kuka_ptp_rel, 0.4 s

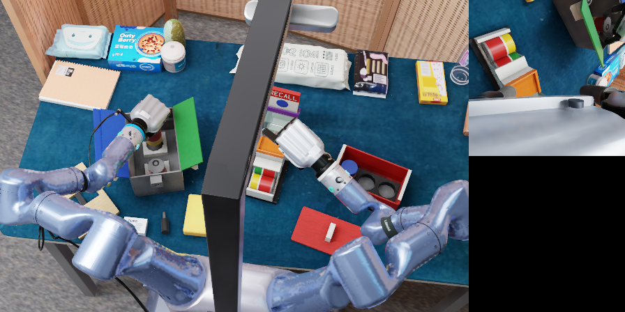R joints 41 -78 12 -100 -103 69 -24, 374 -46 245, 27 54 -80, 32 73 61, 71, tips -23 61 137, -29 150 136, -29 83 76, -47 87 73, -63 88 64. L joints -23 -77 -36 -98 46 31 81, 458 297 96, 0 -1 -100, 91 -41 1, 46, tips 33 76 136, 38 140 134, 36 85 76, 53 87 71, 71 91 66. Camera -339 -48 1463, 48 7 -87, 15 -99 0

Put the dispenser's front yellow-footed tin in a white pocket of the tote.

R: GRIP(77.5)
L: PTP_REL {A1 0.49, A2 -1.67, A3 0.06, A4 1.63, A5 2.06, A6 -0.39, A7 -0.80}
L: GRIP(20.1)
